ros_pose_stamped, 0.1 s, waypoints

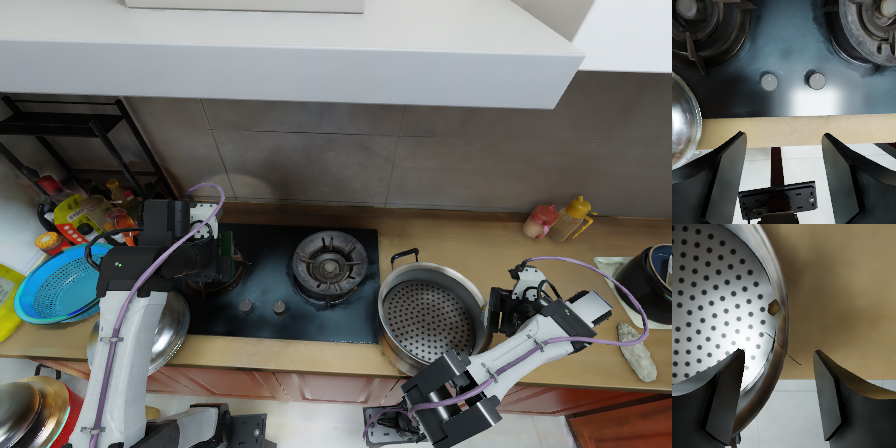R 184 -457 196, 68 -5 -73, -13 -99 -5, 58. L 282 200 316, 63 -12 -77, -13 -99 5, 61. Camera -75 -40 873, 65 -4 -76, -6 -100 1
right_pose: {position: {x: 0.1837, y: -0.4568, z: 0.1961}, orientation: {x: -0.927, y: 0.070, z: -0.368, w: 0.001}}
right_gripper: {position: 0.0575}
left_pose: {position: {x: 0.2817, y: 0.1999, z: 0.3163}, orientation: {x: 0.939, y: -0.053, z: 0.336, w: 0.046}}
left_gripper: {position: 0.0612}

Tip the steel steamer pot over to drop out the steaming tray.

right_pose: {position: {x: 0.1838, y: -0.4567, z: 0.1962}, orientation: {x: -0.928, y: 0.074, z: -0.365, w: 0.000}}
right_gripper: {position: 0.0567}
left_pose: {position: {x: 0.2692, y: 0.2118, z: 0.2842}, orientation: {x: 0.967, y: -0.049, z: 0.251, w: 0.013}}
left_gripper: {position: 0.0623}
